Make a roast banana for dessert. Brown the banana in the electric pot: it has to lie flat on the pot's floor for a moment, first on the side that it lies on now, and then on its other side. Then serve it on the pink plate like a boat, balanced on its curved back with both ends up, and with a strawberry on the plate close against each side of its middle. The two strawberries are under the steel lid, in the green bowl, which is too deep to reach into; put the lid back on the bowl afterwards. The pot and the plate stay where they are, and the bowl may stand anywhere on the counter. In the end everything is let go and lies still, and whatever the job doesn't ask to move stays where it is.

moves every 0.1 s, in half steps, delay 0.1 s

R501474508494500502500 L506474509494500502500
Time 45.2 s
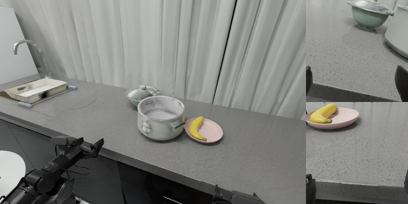C530 R565621318525528593596502473100 L437616371532517593594485471100

R503448518487500505500 L508446516487500505500
R505422530484498504500 L514420529485500506500
R508392542490498502500 L519402538489502504500
R512390553493498503500 L521406548488502503500
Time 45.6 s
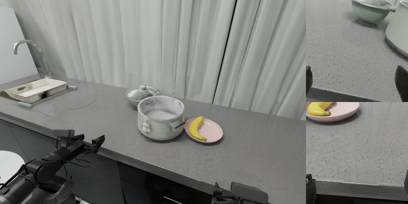C530 R565619320524539589596503473100 L439612374531527591595486471100

R515398559493498503500 L524414555486500503500
R514410568491498504500 L527424562486502503500
R515416576490498506500 L529430568486502503500
R514428583489498511494 L531440572489502504500
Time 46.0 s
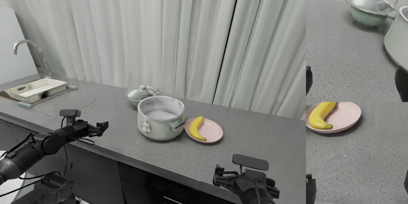C530 R567608329521549584596503474100 L442601382531537588595486472100

R509436587490500513494 L533444573489504504500
R503450589490500517491 L537450576490504506494
R499456589491502521493 L538454575491506506494
R497462589491502521491 L541458576493506505491
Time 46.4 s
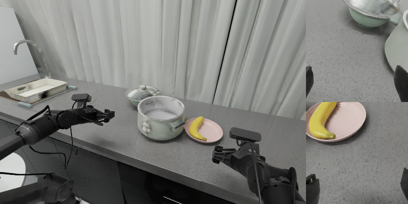C530 R568605342516561578596509473090 L447597395530548583595487473096

R494466588491504521493 L540460574495508504494
R492466589493504520491 L544458573497508503493
R492466587495506521493 L544456573501508504500
R492466587497506519491 L543456571503508501494
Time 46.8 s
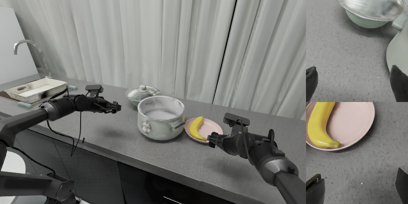C530 R568608356509572569593518469079 L453597408530556577595490471086

R491464585497508520494 L543454571503506501500
R491464585499508520491 L543452569505506502494
R488462584499510520493 L544448568507508502500
R488460582501510519495 L542448567509506501494
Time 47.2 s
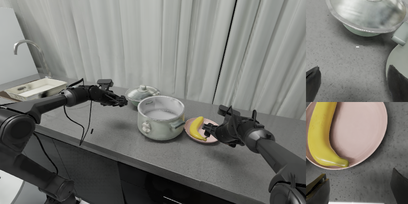C530 R567612370504579561589525462067 L460597421530560574594492468079

R488458582504510520500 L541444565511506500500
R487458581503510518500 L543442565513506499500
R487454581506512519500 L540438564514508499500
R486452579506512519500 L540434564516508498500
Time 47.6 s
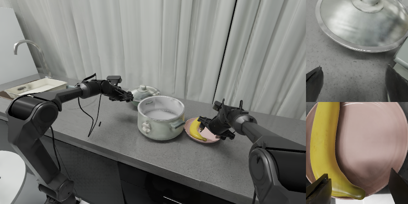C530 R565617383499583555583531454064 L466599434530562573594493466074

R485448577507512519500 L541430561516508498500
R485444577509512518500 L541426561518506497500
R483442578510512520500 L543422558520506496500
R486430551511508513500 L530420533519506494500
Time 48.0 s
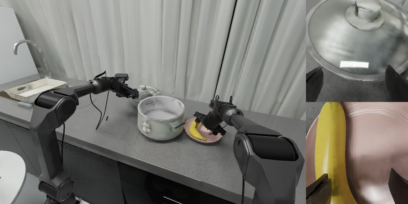C530 R564623397495586551576537446064 L473601447531562572593495464074

R490418523516504507500 L526416528521504494500
R490418502513500501500 L524410527521504494500
R490418497513498499500 L526404528523504493500
R490418497513498499500 L519404514521504494500
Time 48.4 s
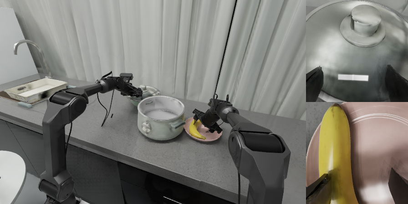C530 R563624402494585552571540442064 L477603455532561573593496462074

R493416498514498499500 L516402507521504494500
R496424500514498499500 L515398505521504494500
R497436499513498499500 L515396505523504493500
R500458500508500499500 L514396503523504493500
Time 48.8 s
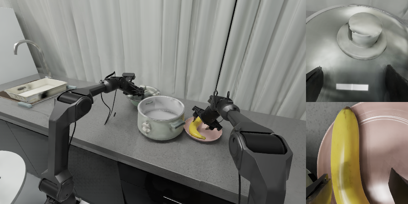C530 R562618402493584554572542444064 L479604460533560573592497462074

R502480499 L512394502521504494500
R502496499 L512392502523504493500
L511394500521504494500
L511394496521504494500
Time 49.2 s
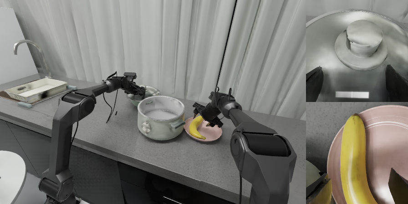C530 R562614402493583556572543446064 L481604463533558574592498461074

L509396490521502494500
L505396485519502493500
L506396483519502493500
L504396483519502493500
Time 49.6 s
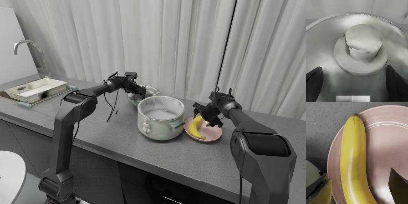C530 R562614402493583556572543446064 L481603464533558575592499460074

L504396483519502493500
L504396483519502493500
L502402484516502492500
L499416486514502492500
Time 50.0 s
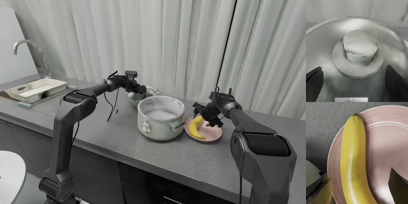C530 R562614402493583556572543446064 L482600464534556576592499460074

L498444490511500496500
L498474494
L500496500
hold
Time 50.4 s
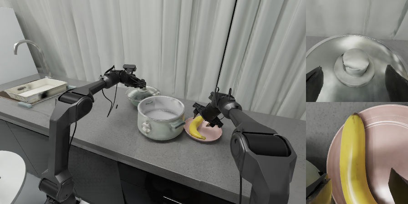C530 R562614402493583556572543445064 L482590462535550579591499459074

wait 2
R499512520501502502500 L505512513
R496524538 L510522524498500501500
R495534547501504504500 L515528533
R491542549 L517532536496500501500
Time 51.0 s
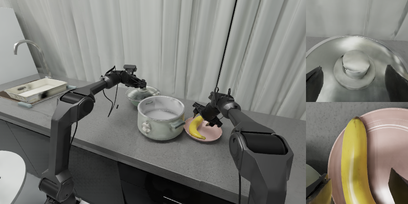C530 R562616405493582556571544445064 L483592464535550579591499459074

R488540541499500503494 L517534536
R486534536500498500494 L516532535494500502500
R487530531500498500493 L515532533494500502500
R487528531 L514530531494500502500
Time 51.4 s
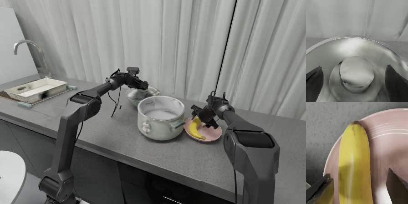C530 R562623410493583556569544443058 L485597471535551578591499460074

R489518522 L509520518
R491506514 L505508507
R490498508504498499494 L502500499498502501494
R490494508504498499494 L501494497500502500494
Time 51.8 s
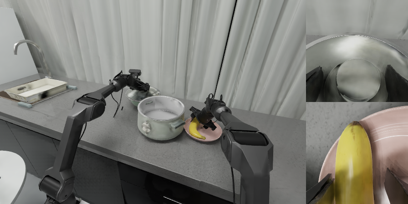C530 R562627413493583555569544442054 L487601474535553577592499460073

R490494506502498499488 L499494498501500502488
R491496504502496499488 L499494498500500500488
R493498503501496497488 L499494498500500500488
R494500502499498498488 L499496498500500500488
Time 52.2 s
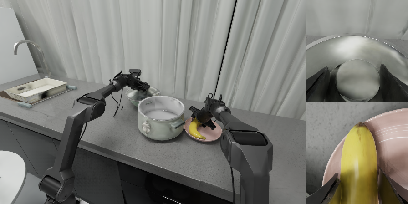C530 R561626413493582556569545443040 L487601474535553577591499460057

R496500501500498500488 L499496498500500500488
R498500501500498500488 L499496498500500500488
R505474496500500500488 L493478503500500500488
R513448490500500500494 L484462508498500501488
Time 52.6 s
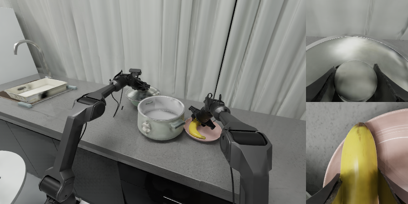C530 R561626414493582556570544444037 L487600474535553577591499459043

R517426489500500500494 L480440508500500500494
R520412486502500499494 L472420507504500499494
R516402487508498499504 L453410501507502497494
R512400487511496500500 L441404498510506494504
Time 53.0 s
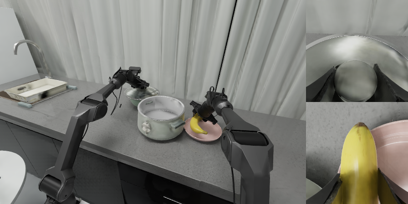C530 R561617413492582556570545445037 L485598475534559573591500458043

R500402489513494501500 L429412494513510495500
R492406490516492502500 L420416489513510495500
R479408491517490504500 L418420483515510494500
R472408494517488504500 L418428479514508492500
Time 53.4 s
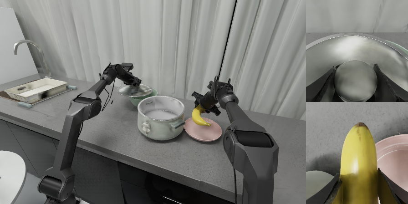C530 R561603413490578561573547451037 L473594474537561571589500454043

R460414497517486504500 L421436475514506492500
R447418497517484506500 L424440476514504492500
R434428502517482506500 L425444478514504492500
R427434505518480508500 L427446478515502490500
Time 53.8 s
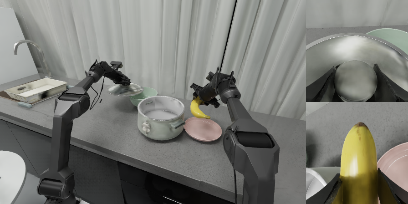C530 R556591414485573567575552460037 L459591470540561569587500450043

R421444508516478509500 L427456473513502490500
R418456511514478509500 L428466470513502490500
R417470514513480510500 L431476472513502490500
R415478514511480511500 L433484473513502489500
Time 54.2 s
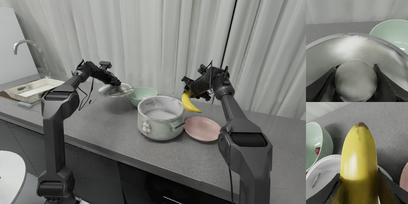C530 R543583415475566570578557474037 L446590465541560569586501448043

R413482515511480511500 L437494476513502489500
R413480515511480513500 L442504478513502489500
R412482511511480513500 L449516479511502489500
R414480511511480513500 L454526482510502487500
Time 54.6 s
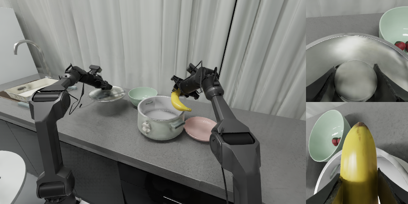C530 R529582418465563569578561485037 L433594460542558570585503447043

R413478509511480513500 L463534482507500486500
R412476507512480515500 L468540485507500486500
R411478499510478513500 L478546487506500487500
R412476494510478513500 L482548488506502487500
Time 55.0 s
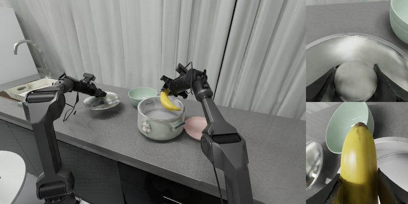C530 R515582420455558568576564496037 L425605456541557571585504447043

R439476492507484512500 L495524493505502485500
R467478492506492509500 L500524496502502484500
R489476494505496507500 L506528498502502484500
R496476495505498507500 L507536495500502483500
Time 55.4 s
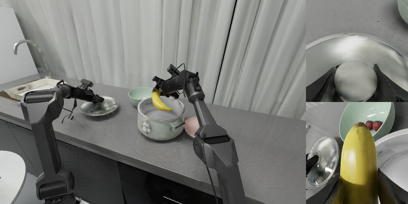C530 R506583420448556565575566503037 L421612454540557572585507448043

R496474495505498507500 L511526496500502483500
R496474495505498507500 L514518499501502480500
R499476496505500507500 L518512502501504480500
R501484497 L520512501501504480500
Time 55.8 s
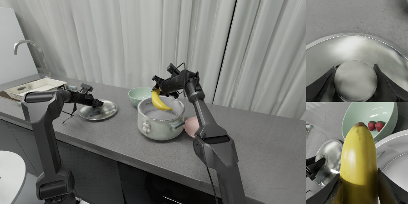C530 R505581419447554565574567504037 L419618453538558572586508449043

R502488499 L520512501501504480500
R504488500 L520510501501504480500
R504494500 L522508500501506480500
R503498501 L521512498502506482500
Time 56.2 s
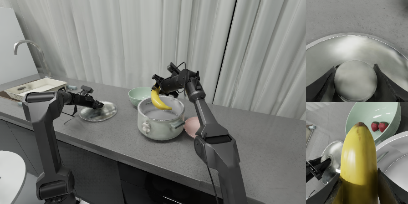C530 R505580419446553565573568505037 L419621454538557573586507450043

L521518498500506483500
L520516496500506483500
L520514496499508486500
L520512496499508486500
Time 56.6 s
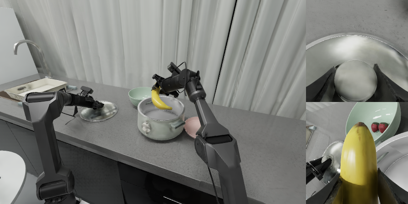C530 R505579419446553566573568505037 L419621454538555574587506451043

L520512496499508486500
L520512496499508487500
L520512496499508487500
L519510494497508488500
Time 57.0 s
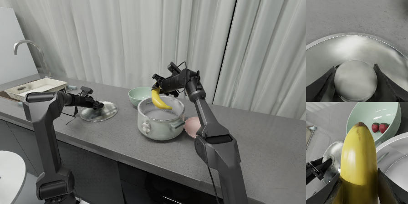C530 R505579419446552566573568505037 L419621454539555574587505451043

R501504502 L519508493499510492500
R501504502 L517504493498508494500
R501506502 L513502495499506496500
R502506499 L509500496
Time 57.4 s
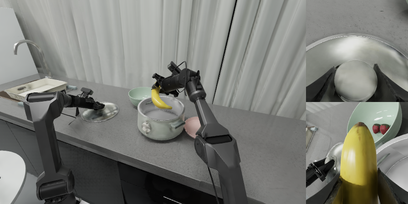C530 R505578419446552566572569505037 L420623454542554573586502449043

R502506499 L506498498
R500506500 L506498498
L504500499
hold
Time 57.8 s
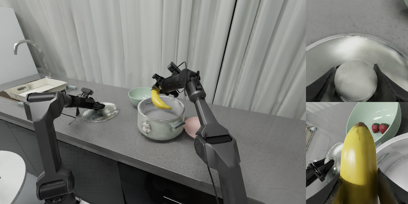C530 R505579419446552566572569505037 L421623454543554573585502448043

R500528500494500496500 L501498497499500498530
R499554503490500491500 L501498497499500498530
R497572503487498488500 L499500498499500498519
R495570504490498487500
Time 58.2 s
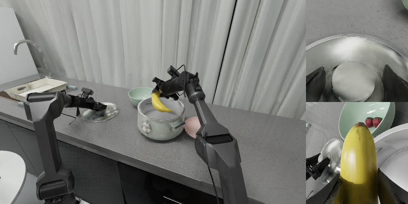C530 R506586419447557563574567501037 L421623454544553572585501447070

R491566504490498487500 L490476487
R488570503490498487500 L480452471
R488570503490498487500 L486434469494496500500
R486580503489496487500 L494426474489494500500
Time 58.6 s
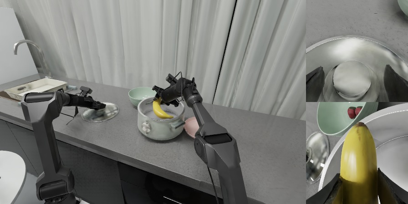C530 R507597420452565559578562496037 L420618451544554572585501447072

R486582503487496488500 L523438499480488499494
R488582503486496486500 L544448519476482499494
R489570500488496485500 L563460533476474499488
R490558497489498487500 L563464540478468500488
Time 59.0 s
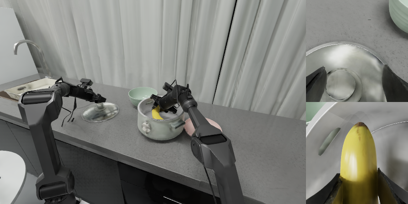C530 R506610420455572553582556493037 L426608450542562566586494450065

R491542493489498489500 L558466544485462500488
R490532491490498491500 L553468552490458502491
R492518490493498494500 L553472557498454501488
R492512490494496496500 L554474560502454499491
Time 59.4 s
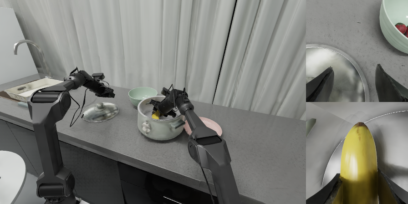C530 R506617421459576550585552490037 L439604452533572561592487464048

R492512490494496496519 L556472564510452498495
R492512490494496496519 L558470565516454498500
R492510490494498496510 L562472564523454497500
R492506490 L564472565529456497500
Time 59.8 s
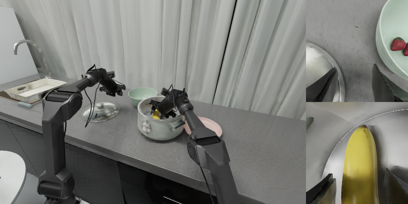C530 R506618420459577549585552490054 L451605457519577561598486488041

R502480482499498498500 L567474566533458496500
R513454473 L570474567537460496500
R513428478509498505500 L546468557535476497500
R510408487518498512500 L524462544530490501500
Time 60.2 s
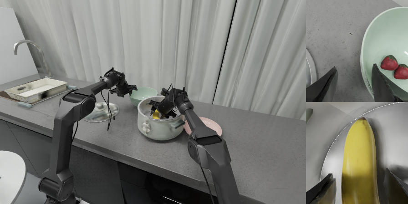C530 R506615418460578547586551489054 L462609462503575566598484513041

R509434494513498510500 L505456535527502504500
R509442501514500509500 L498452533527506504500
R509448501513500510500 L499452530526506505500
R509444501514500509500 L499452530526506505500
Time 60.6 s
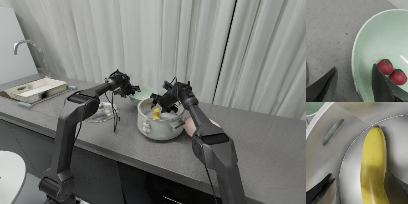C530 R506605416456573552583555493054 L464609463501573568597483517041

R509454501512502508500 L500456528524506506500
R513464499510502504500 L503462523520506503500
R516472496508502503500 L504470516515504500500
R516476498507502502500 L504478509510502498500
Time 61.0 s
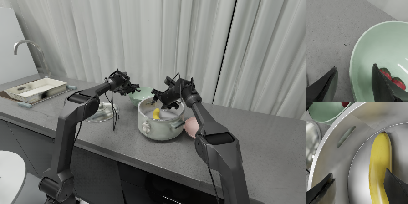C530 R507599415454570555582558496054 L464606466501568573598484513041

R516474498507502502500 L501488504
R514476499507502502500 L501494502
R516478498507502502500
R517480500507502502500
